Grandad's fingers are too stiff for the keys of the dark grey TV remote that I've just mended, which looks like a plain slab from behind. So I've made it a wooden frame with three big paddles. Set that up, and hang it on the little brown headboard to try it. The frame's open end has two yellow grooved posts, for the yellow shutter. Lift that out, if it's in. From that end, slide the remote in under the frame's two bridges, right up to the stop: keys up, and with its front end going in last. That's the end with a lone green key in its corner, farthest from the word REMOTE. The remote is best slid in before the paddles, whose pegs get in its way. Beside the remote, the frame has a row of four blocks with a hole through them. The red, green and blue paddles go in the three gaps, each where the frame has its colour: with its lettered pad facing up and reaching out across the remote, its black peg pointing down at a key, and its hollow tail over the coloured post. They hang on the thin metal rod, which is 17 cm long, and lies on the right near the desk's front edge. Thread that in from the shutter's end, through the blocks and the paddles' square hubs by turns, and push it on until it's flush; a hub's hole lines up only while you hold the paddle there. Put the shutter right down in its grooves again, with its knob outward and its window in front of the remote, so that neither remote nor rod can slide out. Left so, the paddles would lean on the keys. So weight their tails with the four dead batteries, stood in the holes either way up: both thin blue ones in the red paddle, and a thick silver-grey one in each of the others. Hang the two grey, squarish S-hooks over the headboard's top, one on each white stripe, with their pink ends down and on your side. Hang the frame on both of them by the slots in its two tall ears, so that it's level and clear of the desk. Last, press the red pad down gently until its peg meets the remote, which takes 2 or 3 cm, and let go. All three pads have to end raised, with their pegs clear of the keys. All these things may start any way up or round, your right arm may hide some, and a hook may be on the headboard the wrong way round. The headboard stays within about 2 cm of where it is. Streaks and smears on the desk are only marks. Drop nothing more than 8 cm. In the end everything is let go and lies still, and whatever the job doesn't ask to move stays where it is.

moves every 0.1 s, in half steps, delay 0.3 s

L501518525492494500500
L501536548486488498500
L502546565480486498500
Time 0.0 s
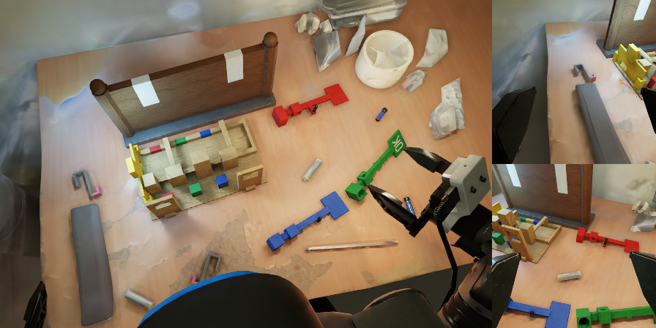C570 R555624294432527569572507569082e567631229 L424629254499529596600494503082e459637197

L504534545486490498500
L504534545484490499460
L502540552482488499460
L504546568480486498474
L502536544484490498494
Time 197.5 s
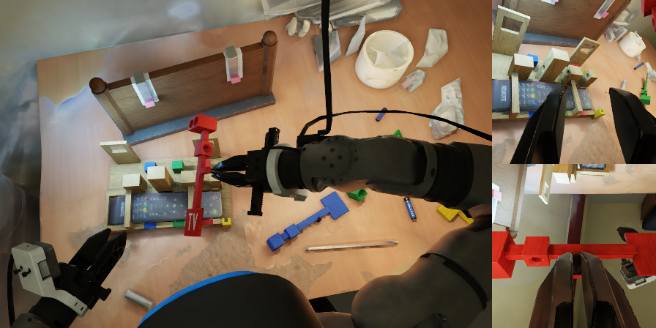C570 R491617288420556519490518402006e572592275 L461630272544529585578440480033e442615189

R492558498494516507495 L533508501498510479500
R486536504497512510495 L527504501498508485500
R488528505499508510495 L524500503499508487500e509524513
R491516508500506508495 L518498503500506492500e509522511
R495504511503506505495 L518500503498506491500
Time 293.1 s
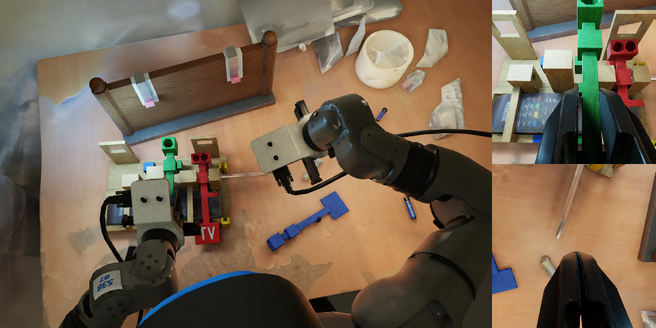C570 R521643303470595506467484593000e570603276 L473642290494560580600499507014e447630226

R511534505491518502500
R505536504493514502500
R505540504493512504500
R505532505495510503500
R505528504497506503500
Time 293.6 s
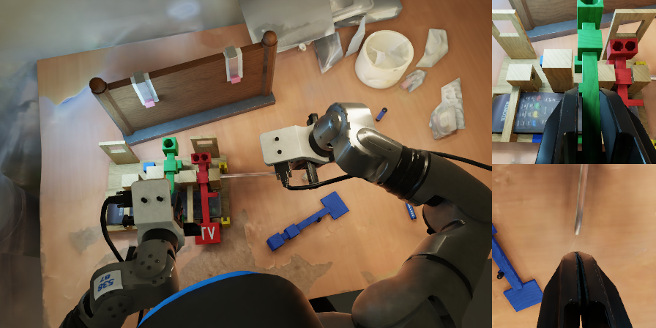C570 R524652302469595498486498599000e570607274 L473642290494560580600499507014e448630226

R503522503498506501500
R501518502
R501514502499504502500
R502514501
R502512501498502501500
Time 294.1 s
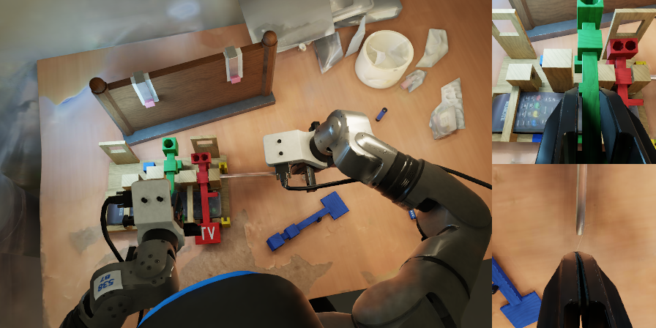C570 R525658303468595496492501600000e569611273 L473642290495560580600499507014e448630226

R501510504
R501510502498504501500
R499506502
R500504500
hold
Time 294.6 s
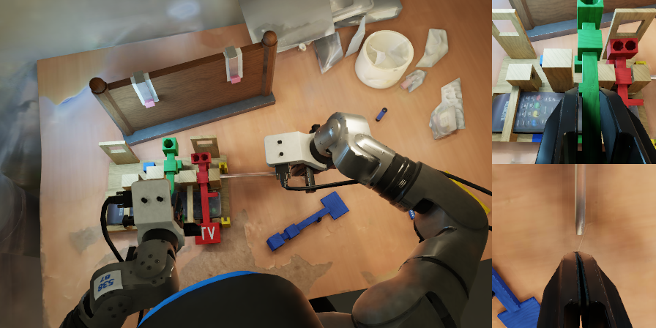C570 R525661303467594495494503600000e569612273 L473642290495560580600499507014e448630226

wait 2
L502504501502498501490
L502506501
L501512502
L499514502
L498520501
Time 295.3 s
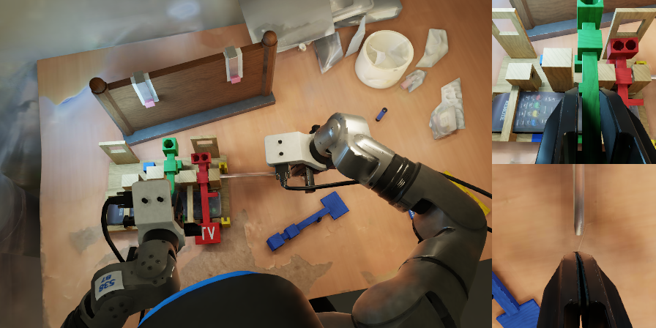C570 R525661303467594495495503600000e569612273 L473643290494560580600499508014e448630226

L494520500
L492522500
L487520501
L489518501
L492516500
